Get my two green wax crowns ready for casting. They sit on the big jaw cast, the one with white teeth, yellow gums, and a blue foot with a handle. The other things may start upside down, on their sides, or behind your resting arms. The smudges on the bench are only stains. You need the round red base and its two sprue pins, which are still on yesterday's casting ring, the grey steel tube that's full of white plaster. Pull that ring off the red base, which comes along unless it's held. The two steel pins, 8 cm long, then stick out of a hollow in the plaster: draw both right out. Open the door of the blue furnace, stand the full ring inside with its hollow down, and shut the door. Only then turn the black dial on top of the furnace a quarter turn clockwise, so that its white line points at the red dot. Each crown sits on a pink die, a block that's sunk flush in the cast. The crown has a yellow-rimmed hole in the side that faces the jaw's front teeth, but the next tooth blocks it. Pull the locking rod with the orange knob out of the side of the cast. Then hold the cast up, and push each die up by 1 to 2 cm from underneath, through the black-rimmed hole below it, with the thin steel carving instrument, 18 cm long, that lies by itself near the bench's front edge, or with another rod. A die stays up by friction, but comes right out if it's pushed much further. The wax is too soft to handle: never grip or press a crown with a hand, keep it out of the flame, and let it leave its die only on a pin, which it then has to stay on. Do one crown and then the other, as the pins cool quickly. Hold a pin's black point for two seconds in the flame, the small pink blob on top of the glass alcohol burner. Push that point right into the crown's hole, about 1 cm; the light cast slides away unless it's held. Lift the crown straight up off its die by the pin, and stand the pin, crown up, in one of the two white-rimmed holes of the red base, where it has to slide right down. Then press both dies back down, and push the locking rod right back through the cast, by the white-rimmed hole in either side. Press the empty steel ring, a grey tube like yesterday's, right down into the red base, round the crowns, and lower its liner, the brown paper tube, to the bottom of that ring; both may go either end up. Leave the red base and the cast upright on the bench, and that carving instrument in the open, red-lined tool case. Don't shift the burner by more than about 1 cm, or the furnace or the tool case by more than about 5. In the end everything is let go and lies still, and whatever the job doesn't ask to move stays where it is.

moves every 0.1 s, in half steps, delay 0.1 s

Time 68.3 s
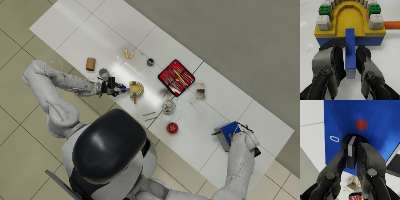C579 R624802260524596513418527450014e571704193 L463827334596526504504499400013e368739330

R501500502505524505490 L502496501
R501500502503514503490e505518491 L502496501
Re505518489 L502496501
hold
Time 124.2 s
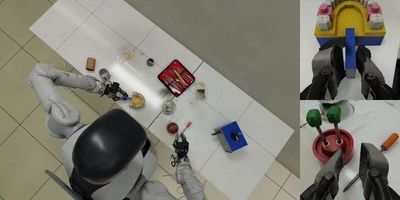C579 R548826266495529596600507503023e566742163 L466831321592525471470500405013e369746329

R540488529456532517506
R536490534454530517508
R537490539452528516506
R532486544452524516508
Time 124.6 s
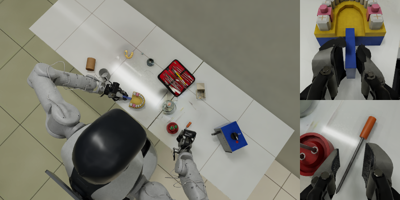C579 R557828269511563577595515473033e566738162 L466831321592525471470500405013e369746329

R533486546449520513506
R529486545447516511507e536512599
R529486545447514511505e529510615
R521492539446516517500
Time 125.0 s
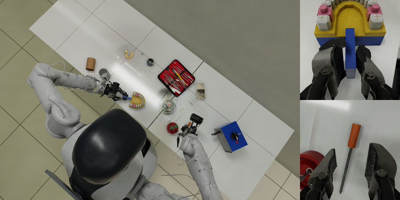C579 R563827275512590542588509454042e572738179 L466831321592525471470500405013e369746329

R521490537445514519500
R520492532451514520500
R517498521455518521500
R510506509466516518500
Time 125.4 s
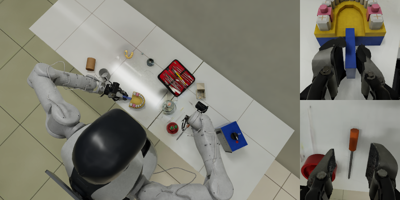C579 R566827280499600503581503442043e574737204 L466831321592525471470500405013e369746329

R509506506478512513500
R504506501488506507500
R502504501
R499502496
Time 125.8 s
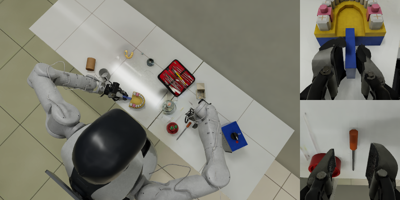C579 R567827282491599490577500436043e572737215 L466831321592525471470500405013e369746329

R501502496
R501502496
R501502496
R499502496
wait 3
R499516496500498500490
R498532493500498500490
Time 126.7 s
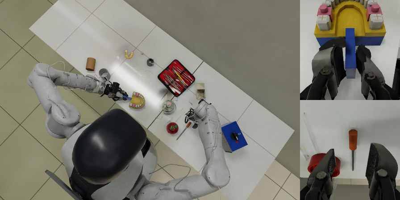C579 R567828281491599490577500436042e572737215 L466831321592525471470500405013e369746329

R498540491498500499488
R498540493498500499493
R497534497
R497530497
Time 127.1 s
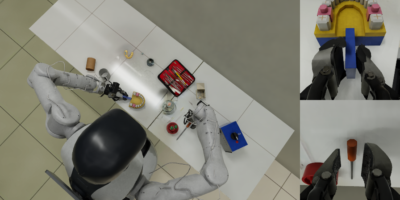C579 R566835280491599489577500436029e572740216 L466831321592525471470500405013e369746329

R499516498500500500471
R501504498500500500471
R502500501500500500484
R501500502500500500487
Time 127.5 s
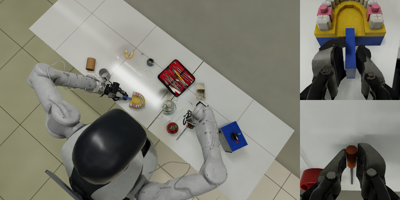C579 R566838280491599489577500436013e571742216 L466831321592525471470500405013e369746329

R501500502501500498487
R499500502501500498487
hold
hold
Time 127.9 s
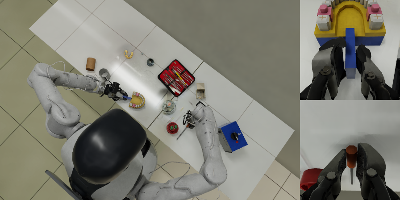C579 R566838280491599489577500436013e571742216 L466831321592525471470500405013e369746329

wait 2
R502484501
R502470501
R502466501
R502472501
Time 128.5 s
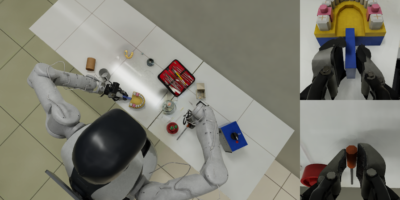C579 R566834280492599489577499436013e572740216 L466831321592525471470500405013e369746329

R500484500
R500494500
hold
hold
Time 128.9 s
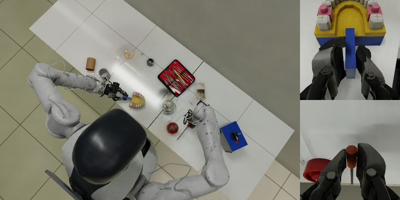C579 R566832280492599489577499436013e572738214 L466831321592525471470500405013e369746329

R490474499507488498490
R481448501514478495490
R459422508526466495490
R443410512532456496490
R427408518535454499490
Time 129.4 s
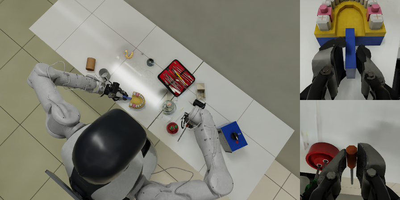C579 R560821280496600500588504452013e574734207 L466831321592525471470500405013e369746329

R422412523537456500490
R415422525539454500490
R412428528539454502490
R405436531538458504490
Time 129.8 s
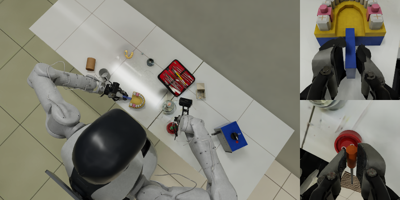C579 R544804285492596525598512486013e575730197 L466831321592525471470500405013e369746329

R402442534540460504490e499520479
R398454533542462505490e499530487
R394462534542464507490
R392470533541466509490
